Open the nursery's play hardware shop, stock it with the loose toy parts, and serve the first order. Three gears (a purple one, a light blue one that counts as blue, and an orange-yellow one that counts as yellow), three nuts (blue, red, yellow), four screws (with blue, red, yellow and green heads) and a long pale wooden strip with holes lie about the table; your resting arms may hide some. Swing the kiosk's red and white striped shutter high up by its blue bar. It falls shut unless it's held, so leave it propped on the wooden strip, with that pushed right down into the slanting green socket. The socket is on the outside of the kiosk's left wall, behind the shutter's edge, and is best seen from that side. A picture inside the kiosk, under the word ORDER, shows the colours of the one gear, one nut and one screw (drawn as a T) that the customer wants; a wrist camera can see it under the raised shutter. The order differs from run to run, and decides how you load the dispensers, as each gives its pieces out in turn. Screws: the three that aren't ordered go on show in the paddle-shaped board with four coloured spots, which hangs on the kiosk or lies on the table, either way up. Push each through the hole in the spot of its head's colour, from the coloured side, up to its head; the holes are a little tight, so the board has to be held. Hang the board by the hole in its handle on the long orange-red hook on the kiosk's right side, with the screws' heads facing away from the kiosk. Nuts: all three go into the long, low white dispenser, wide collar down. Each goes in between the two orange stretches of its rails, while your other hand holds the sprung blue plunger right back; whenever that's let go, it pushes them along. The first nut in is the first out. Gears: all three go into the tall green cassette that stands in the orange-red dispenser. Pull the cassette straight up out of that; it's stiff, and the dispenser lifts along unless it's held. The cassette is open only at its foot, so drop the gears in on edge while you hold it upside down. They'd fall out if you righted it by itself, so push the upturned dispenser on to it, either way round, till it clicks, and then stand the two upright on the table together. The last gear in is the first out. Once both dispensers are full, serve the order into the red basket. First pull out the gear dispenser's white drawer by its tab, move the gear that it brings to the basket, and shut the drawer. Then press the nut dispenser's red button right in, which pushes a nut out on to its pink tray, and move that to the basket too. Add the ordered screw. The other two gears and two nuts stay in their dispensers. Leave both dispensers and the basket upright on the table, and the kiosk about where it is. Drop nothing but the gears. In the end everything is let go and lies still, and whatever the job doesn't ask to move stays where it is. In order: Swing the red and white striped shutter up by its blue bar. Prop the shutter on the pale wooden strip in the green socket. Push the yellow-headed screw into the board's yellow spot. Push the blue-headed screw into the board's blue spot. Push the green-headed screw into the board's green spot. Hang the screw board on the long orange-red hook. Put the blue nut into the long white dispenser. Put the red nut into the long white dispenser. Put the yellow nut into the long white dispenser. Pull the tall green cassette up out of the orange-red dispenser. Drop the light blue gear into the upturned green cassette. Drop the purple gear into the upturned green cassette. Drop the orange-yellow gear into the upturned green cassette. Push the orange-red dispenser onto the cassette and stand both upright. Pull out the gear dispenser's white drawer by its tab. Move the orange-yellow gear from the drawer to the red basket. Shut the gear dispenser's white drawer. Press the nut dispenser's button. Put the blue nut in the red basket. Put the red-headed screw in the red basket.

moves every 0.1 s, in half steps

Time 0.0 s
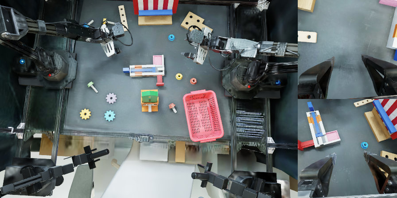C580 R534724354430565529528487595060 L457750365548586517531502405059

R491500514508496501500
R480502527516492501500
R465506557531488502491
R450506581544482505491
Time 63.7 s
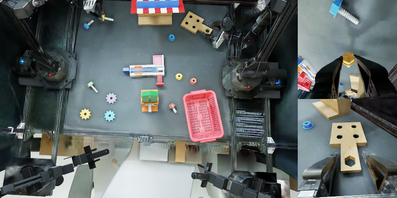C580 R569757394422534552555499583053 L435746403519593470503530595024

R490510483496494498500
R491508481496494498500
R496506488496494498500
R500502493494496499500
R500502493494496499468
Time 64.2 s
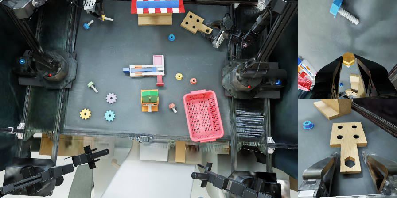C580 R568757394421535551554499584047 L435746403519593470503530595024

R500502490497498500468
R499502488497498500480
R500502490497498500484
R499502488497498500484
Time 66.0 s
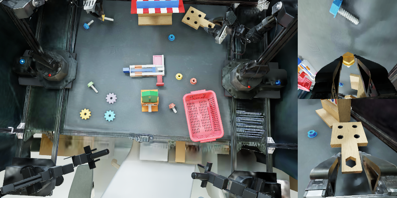C580 R569747395421535550553499585038 L435746403519593470503530595024

R498476484
R498492484
R499500486
R498504484
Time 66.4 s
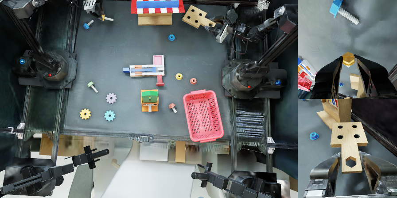C580 R569744395421535550553498585038 L435746403519593470503530595024

R498504487
R498504487
R498506487
R498504487
R497506485
R497506485
R498506487
R498506487
R497506485
R497506485
R498504487
R485496483502492499490 L510488493503506498490
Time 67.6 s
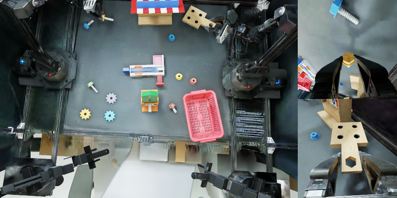C580 R569744394421536550553499585038 L435746403520593470503530595024

R475486483508484497490 L521476485506512495490
R450468472520468493490 L544450466513524491490
R429454463529454489490 L558430448518534487490
R413438452539442486490 L569412425520544483490
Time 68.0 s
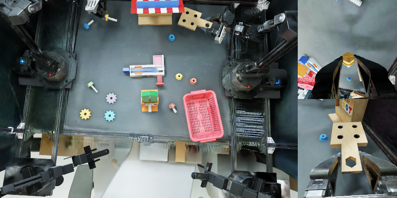C580 R561738390414534539536486592038 L443736397521595475519521596024

R410432444545438484490 L571404411521548482490
R409438433549436482490 L564402401522550479490
R406446425548436480490 L558400396522550479490
R402460416548436480490 L545400391521550478490
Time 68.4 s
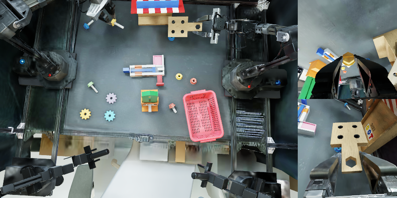C580 R545727379408536515498457590038 L454718380527595481548504587024

R400468410549438482490 L537402387521550478490
R399474398550438484490 L523404385521550475490
R400474392551438488490 L515404381520552473490
R404470382550440494490 L503414384518550474490
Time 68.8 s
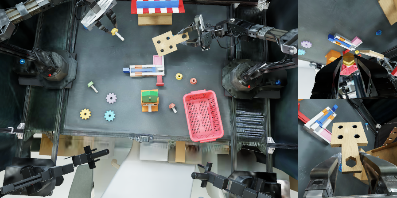C580 R529723364410544495466437569038 L458703361535592484569486571024

R411464377550442498490 L495422388515548477490
R414452382551448505490 L497450408511536482490
R416444388551450510490 L502474427508528487490
R409426413552462521490 L512504455505516494490
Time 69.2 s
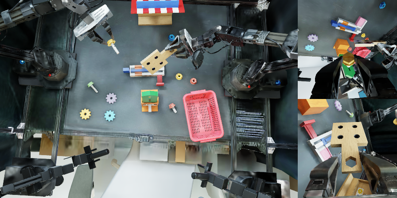C580 R512714341414547479449418526038 L457691343543588482581471550024

R403414434551472530490 L517528473503508498490
R393400459549484536490 L518536487
R384392470548490539490 L514530492
R396402472540494535490 L510524497
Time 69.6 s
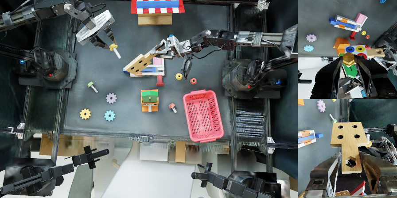C580 R495698334408535482466406490038 L459693340545588482582468548024

R412416467533498528490 L506520498
R441444473520500518490 L506518501
R461462477510500510490 L504518499
R479482488504500505490 L503518500
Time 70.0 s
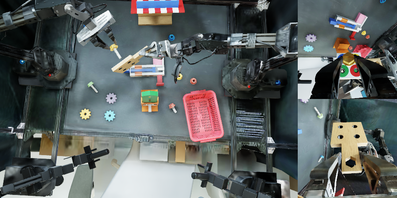C580 R486690330405528485475406478038 L459693340545588482582468548024

R489490491 L503516500
R491492491 L503516500
R494494492 L504516499
R494492492 L504516499
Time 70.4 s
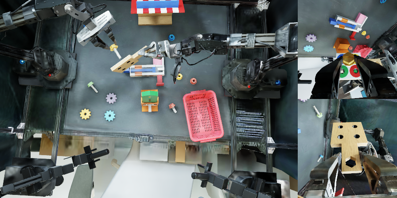C580 R485690330405528486476406477038 L459693340545588482582468548024

R495490489 L504516499
R494490492 L503516500
R496490491 L503516500
R494490492 L503516500
R493492490 L503516500
R494490492 L503516500
R493492490 L503512500
R494492492 L503506500
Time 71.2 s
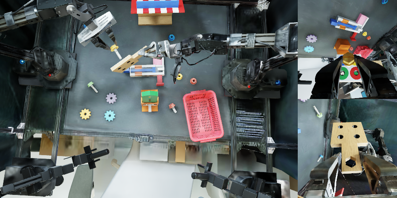C580 R485690330405528486476406477038 L460695340543588482582470548024

R494492492 L502504499
R495490489 L502504499
R495492489
R495494494 L502504499
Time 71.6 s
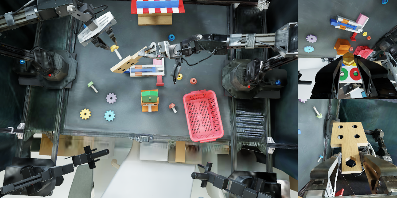C580 R485690330405528486476406477038 L460695340543588482582470548024

R495492494
R495492496
R495492496
R495492496
R495492496
R496490495
R496494495
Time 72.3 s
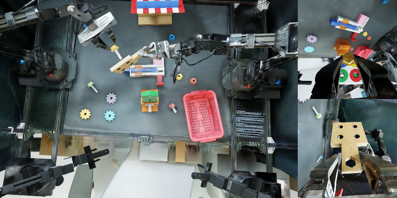C580 R485689330405527486476406477038 L460695340543588482582470548024

R498498497
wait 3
L504500502
L507498503
L514498502
L522496506
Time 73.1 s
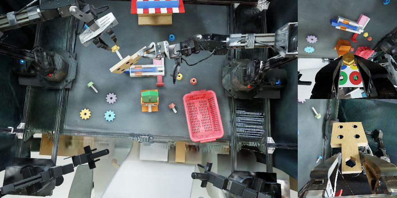C580 R485689329405527485477405477038 L461697340542589481583471548024

L527494507
L530496508
L527496507
L526496506
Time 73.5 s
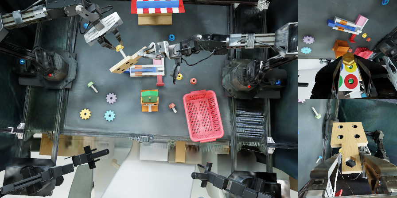C580 R485689329405527485477405477038 L464698341542589481583472549024

L521494505
L517492503
L511490502
L507488500
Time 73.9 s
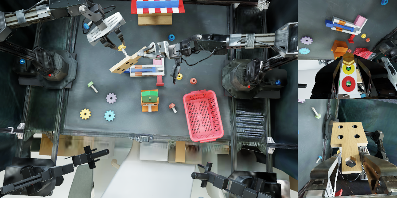C580 R485689329405527485477405477038 L467699342542589482583472549024

L506488501
L506488501
L504492499
L502496499
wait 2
L499496498
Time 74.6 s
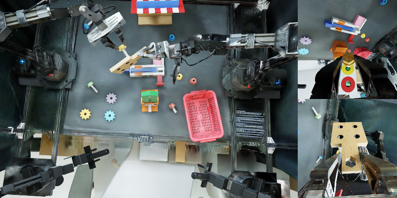C580 R485689329405527485477405477038 L467699342542589482582471549024

L500494497
L499496498
L499496498
L499496498
L499494498
L499494498
L498494501
L498494501
L499494498
L499494498
L498494501
L498494501
L500494500
L498494501
L498494501
L497496500
L499494498
L497496500
L500496500
L498496501
L500494500
L502494499
L502492496
L505490494
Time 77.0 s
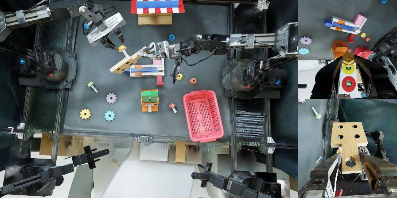C580 R485689329405527485477405477038 L467699341542589481583471548024

L507488493
L508488494
L510488490
L512490489
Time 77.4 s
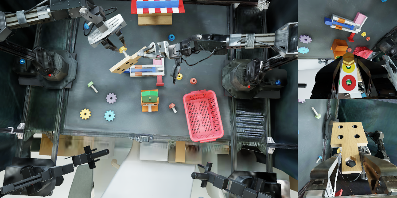C580 R485689329405527485477405477038 L468699339542589481583471548024

L513490488
L515490489
L513492491
L513492491
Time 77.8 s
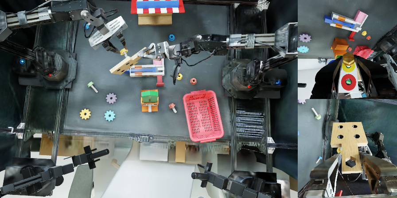C580 R485689328405527485477406477038 L469699337542589481583471547024

L513492493
R500500507 L513490493
R499500506 L514490495
R500500507 L512492496
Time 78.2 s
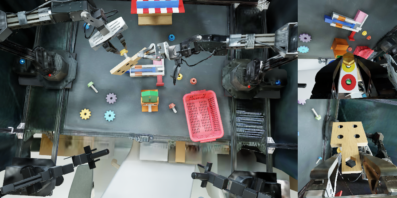C580 R485689328405527484477405477038 L469699337541589482583471547024

R501498504 L512490496
R499500506 L512490496
R499500506 L508496494
R501498504 L505500494
R500498507 L504500495
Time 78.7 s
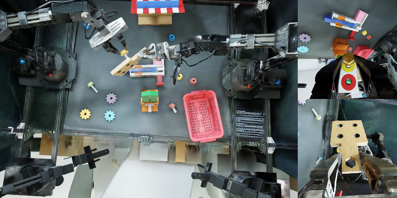C580 R485689328405527484477406477038 L469699336542589482583470547024

R499500506 L503500498
R499500506 L503498498
R500500507
R499498506
R499498506
R499498506
R500498507
R500500507
R499500506
R499498506
R499498506
R499498506
R500498507
R499500506 L503500498
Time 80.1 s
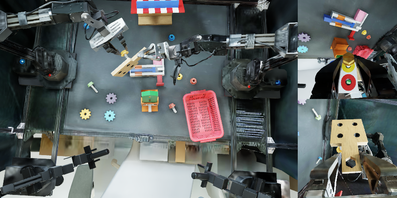C580 R485689328405527484477405477038 L470699336543589482583470547024

R499498506 L503498493498494497490
L500500493499492498490
L498500494500490497490
L496500495500492497490
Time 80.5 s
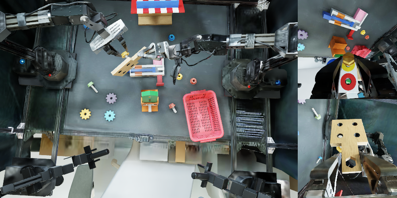C580 R485689329405527485477405478038 L470699334545588483580470552024

L496500495500494497490
L496500498500496497490
L494498502
L494500502
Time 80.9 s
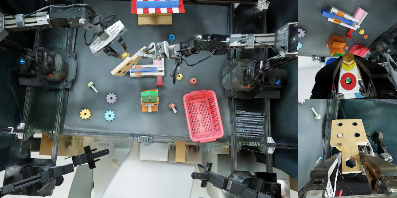C580 R485689329405527485477405478038 L471699333547587483577469555024

L495500504
L494500505
L492500503
L492502503
L492502503
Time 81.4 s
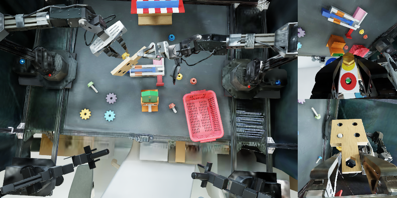C580 R485689329405527485477405477038 L471699333547587483577468555024

L494502502
L492500503
L492500503
L494500502
L494500505
L492500503
L492500503
L494500502
L492500503
L494500505
L494500505
L492500503
L496500501
L499500498
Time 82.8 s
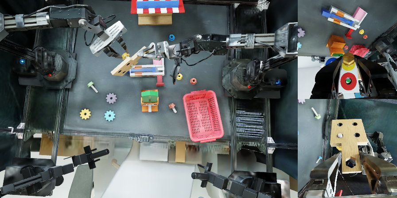C580 R484689329405527485477405477038 L471699333547587484577468555024

L504500495
L509500489
L514498485
L517498483
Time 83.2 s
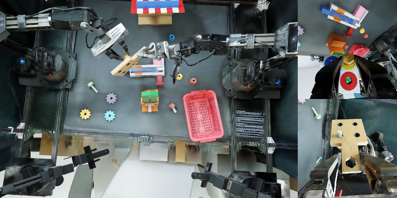C580 R485689329405527485477405477038 L472700330547587483577469556024

L517498483500502500490
L514498482
L512498489
L510496493
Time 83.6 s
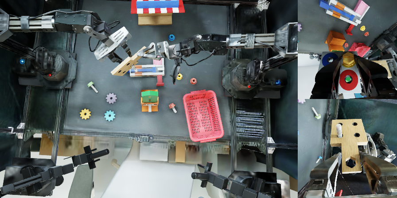C580 R485689329405527485477405477038 L475700327547587483577469556024

L503496498
L502496499
L503496500
L503496500
L501496502
L499494506
L499496506
L499496506
L498496504
L499496506
L498496501
L497498502
L497498502
L497498502
L497498502
L497498502
L497498502
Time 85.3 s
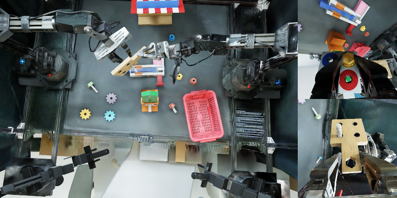C580 R485689329405527485477405477038 L475700327547587483577469556024

L498498501
hold
hold
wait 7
L497500500500500500514
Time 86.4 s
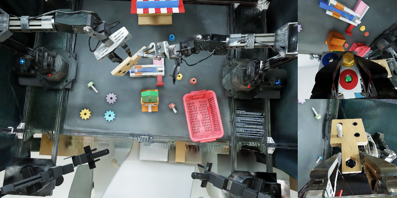C580 R485689329405527485477405477038 L475699327547587483577469555025

L497500500500500500512
L500500500500500500508
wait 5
L500504500
L500504500
L496496501
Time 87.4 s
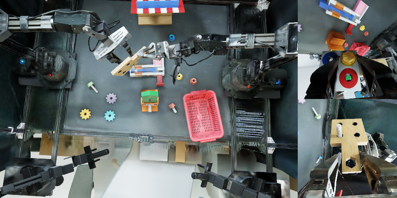C580 R485689329405527485477405477038 L474699327547587483577469555034

L494490502
L487476507
L483460510
L481448511
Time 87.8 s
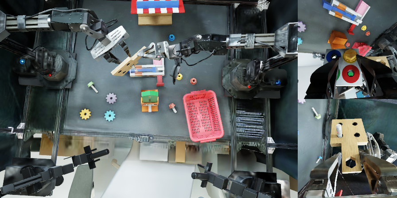C580 R485689329405527485477405477038 L472697327545587483579470554034

L479446515
L485454516
L489466513
L494488522504500499500
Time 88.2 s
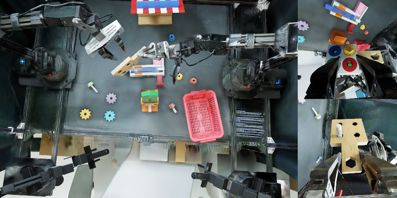C580 R485689329405527485477405477038 L468691329546587483579469554034

L497504534512504499500
L494532566523508501500
L487556588532512504500
L474576610541518509500
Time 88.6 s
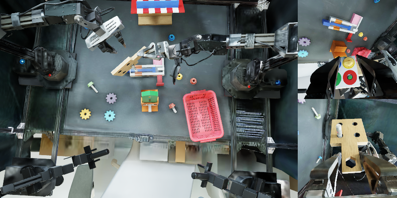C580 R485689329405527485477405477038 L467696339544590493583463541034

L464584620547522513500
L452588624547526518500
L443588623545528522500
L433588618543532525500
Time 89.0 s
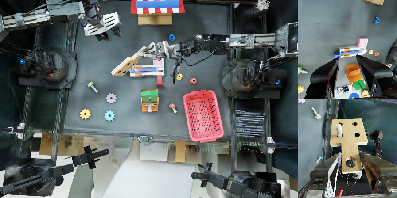C580 R485689329405527485477405477038 L458711359535593511592464513034

L422586614541534529500
L413582605539538533505
L402580600537540537505
L395578591532544541500
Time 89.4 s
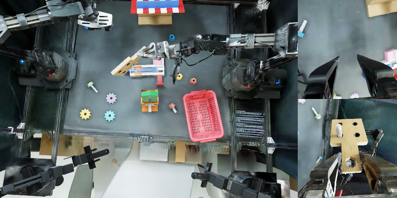C580 R485689329405527485477405477038 L443725377521594527597484481038

L388576584527546544500
L381574571522550548500
L378570564520552548500
L392566549515546544500
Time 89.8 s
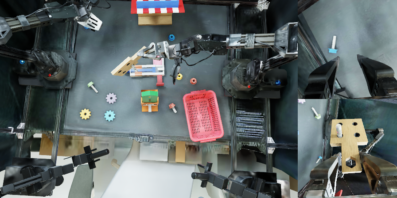C580 R485689329405527485477405477038 L423738389505593536585515450038

L404564538508540539500
L433556524504528526500
L456552517502516516500
L475540510500508510500
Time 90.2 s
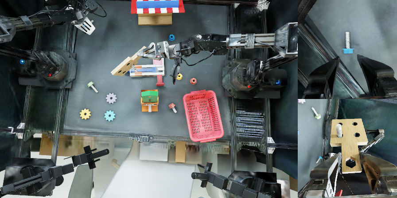C580 R485689329405527485477405477038 L412747393497592538572529437038

L487528507
L492518503
L493510500
L493506500
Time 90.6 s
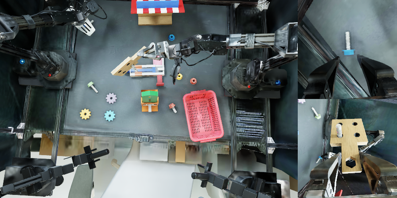C580 R485689329405527485477405477038 L412749393496592538570530435038

L493506500
L493506500
L493504500
L492506499
L493504500
L493504500
L494504499
L493504500
L493504500
L493504500
L494504499
L494504499
L493504500
L493504500
L493504500
L493504500
L496504501
L493504500
L494504499
L494504499
L496504501
L493504500
L493504500
L493504500
L494504499
L493504500
L493504500
R517494500497500502490 L494510502
R534486500495502506490 L492516503
R574478506488506514490 L491528504
R601472513482512520490 L489536505
